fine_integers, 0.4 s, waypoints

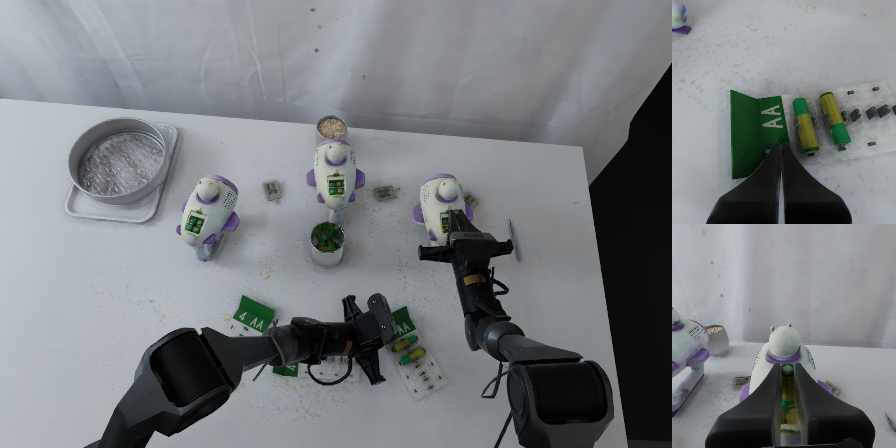R 487 -218 159, 97 17 -14, 17 -99 0, 13. L 292 -113 13, 27 -64 -72, -92 -39 0, 0. Camera 14 -20 1003, 46 2 -89, 9 -100 2
48711,-21833,15888,-22862,-1973,-19759,1254,29240,-11253,1311,21567,-14184,8693,0

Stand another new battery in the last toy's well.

48455,-21792,14663,-23140,-2023,-19492,0,29226,-11048,836,21798,-14362,8457,0
